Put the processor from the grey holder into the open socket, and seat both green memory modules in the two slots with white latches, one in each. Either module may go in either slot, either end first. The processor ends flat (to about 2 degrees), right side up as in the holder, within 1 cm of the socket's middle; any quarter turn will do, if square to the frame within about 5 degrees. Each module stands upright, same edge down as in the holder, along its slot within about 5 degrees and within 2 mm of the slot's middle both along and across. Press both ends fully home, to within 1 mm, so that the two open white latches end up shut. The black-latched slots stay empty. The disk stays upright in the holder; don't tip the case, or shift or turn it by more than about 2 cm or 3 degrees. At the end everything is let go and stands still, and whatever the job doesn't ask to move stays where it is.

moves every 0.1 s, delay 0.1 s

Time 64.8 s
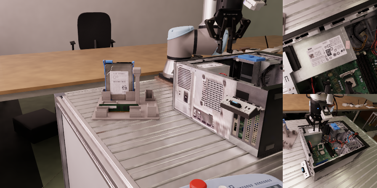C519 R559533454500600500600500500024

R444500503500537500500
R444500503500539500500
R444500503500539500500
R444501503500539500500
R443501503500539500500
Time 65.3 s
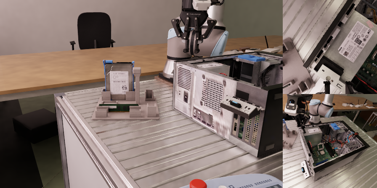C519 R534533455500600500583500444024

R444500503500538500500
R444500503500537500500
R444500502500535500500
R444500502500534500500
R443500502500531500500
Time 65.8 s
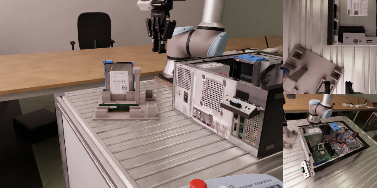C519 R509533456500600500539500408024

R443500502500529500500
R444505502500525500500
R445509502500522500500
R457531502500513500500
R468550501500506500500
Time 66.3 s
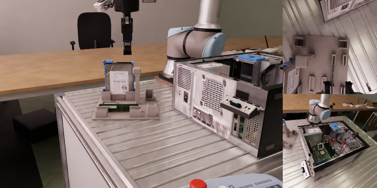C519 R484537457500600500502500400024

R486563501
R494560501
R500544500
R500530500
R500513500
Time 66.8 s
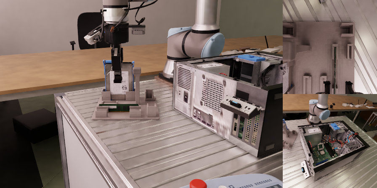C519 R480559457500600500502500400024

R501506500
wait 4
R500505500
R500510500
R500524501
R500534501
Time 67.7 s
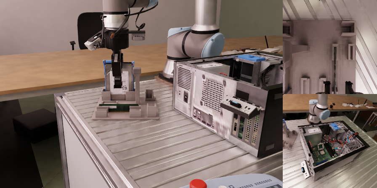C519 R481564457500600500502500400024

R500540501
R500538500
R500528500
R501520500
R500512500
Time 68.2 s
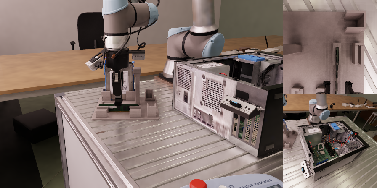C519 R480578457500600500502500400024

R501511501
R500507501500500500476
R500503501500500500476
R500500500500500500477
R500500500500500500492
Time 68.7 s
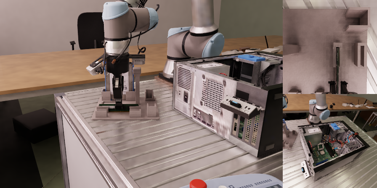C519 R481581457500600500502500400003

hold
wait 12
R500494500
R500488500
R500476500
R499470500
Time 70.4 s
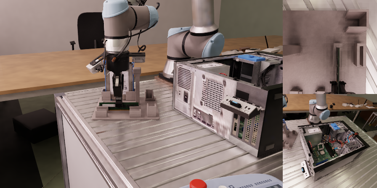C519 R481578458500600501502501400003

R499453500
R499442500
R499429499
R499427499
R503425499
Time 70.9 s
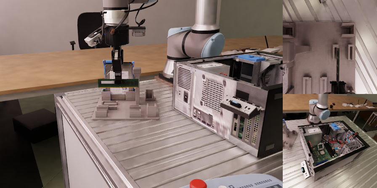C519 R481552457500600501502501400003

R507426500
R523446498500496500497
R535466497500493500497
R546488496500486500497
R546495498500481500497
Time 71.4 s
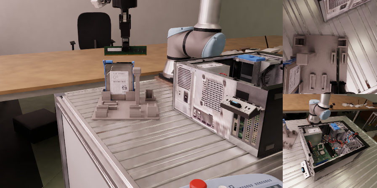C519 R491531456500600500509500400003

R546500497500475500497
R546500497500472500497
R546499497500469500497
R546499498500467500497
R546499498500465500497
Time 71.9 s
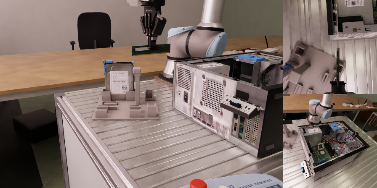C519 R512531455500600501551500414003

R546500497500464500497
R546500497500462500497
R546500497500462500497
R546500497500461500497
R546500497499462500497
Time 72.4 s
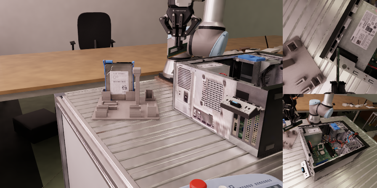C519 R533531454500600501590500456003

R545500497499463500497
R546499497500464500497
R546499497500465500497
R546499496500466500497
R545500497500469500497
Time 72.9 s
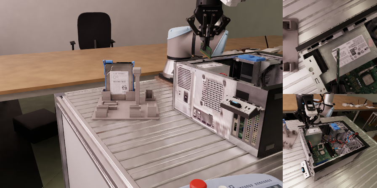C519 R553531453500600500599500511003

R546500496500471500497
R546500496500475500497
R545499496500478500497
R550500496500486500497
R555500496500492500497
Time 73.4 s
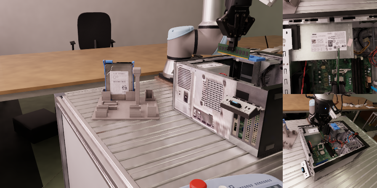C519 R574531451500600501588500547003

R556518496
R553535496
R533558498
R516568499
R501570501
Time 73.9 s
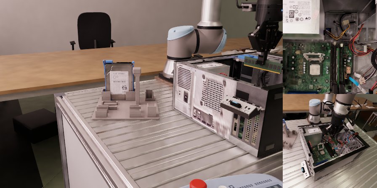C519 R593548450500600500587500549003

R500566500
R500549500
R500537500
R500521501
R500517501
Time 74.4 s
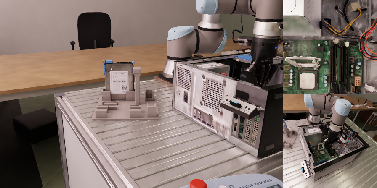C519 R593569450500600501587500549003

R500508500
R500504500
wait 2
R500501501
R500502501
R500503501
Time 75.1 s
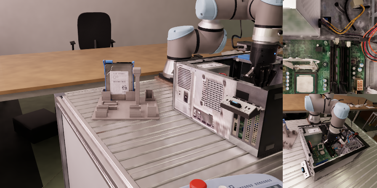C519 R593571450500600501587500549003

R500504500
R500504501
R500504500
R500503500
R500504500
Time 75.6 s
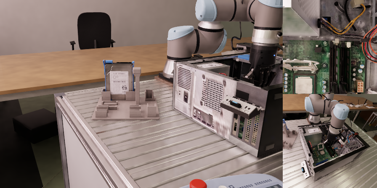C519 R593573450500600501587500549003

R500503500
R500504500
R500503500
R500503500
R500503500
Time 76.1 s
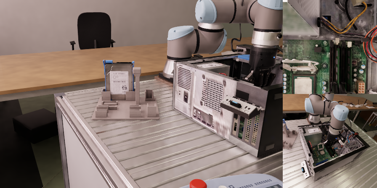C519 R593574450500600500587500549003

R500503500
R500503500
R500503500
R500503500
R500503500
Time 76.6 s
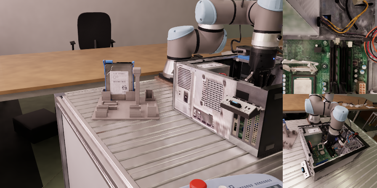C519 R593575450500600500587500549003

R500502501
R500503501
R500503501
R500503501
R500502501
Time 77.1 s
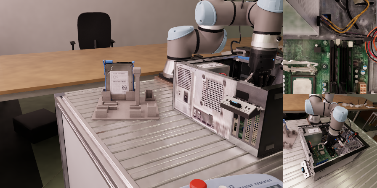C519 R593576450500600500587500549003

R500502501
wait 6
R500501500
hold
hold
hold
hold
R500501500500500500514
R500501500500500500506
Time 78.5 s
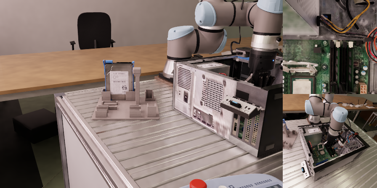C519 R593576450500600500587500549003

R500501500500500500506
hold
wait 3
R500496500
R500492500
R500480500
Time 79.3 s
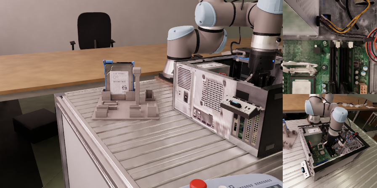C519 R593576450500600501587500549008

R500472499
R500456496499500500540
R501447494499500500540
R501437487499500500540
R502435482500500500539
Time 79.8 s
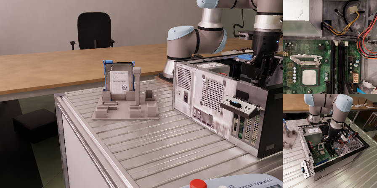C519 R593557448500600500587500549032

R502442480500500500527
R501450481500500500516
R500468487
R500477490
R500491496
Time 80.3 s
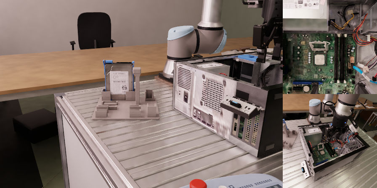C519 R594537441500600500587500549060

R500495498
hold
hold
hold
hold
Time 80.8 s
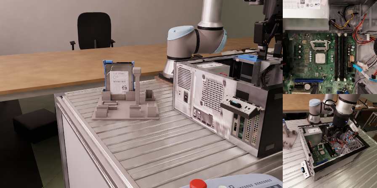C519 R594536440500600500587500549060

hold
hold
hold
hold
hold
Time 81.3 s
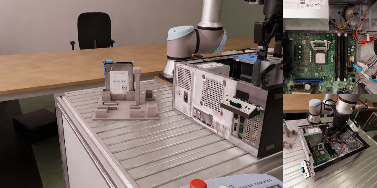C519 R594536440500600500587500549060

hold
hold
hold
hold
hold
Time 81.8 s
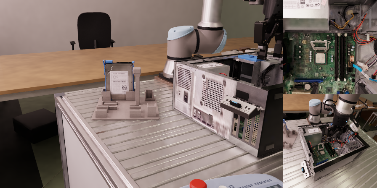C519 R594536440500600500587500549060

done
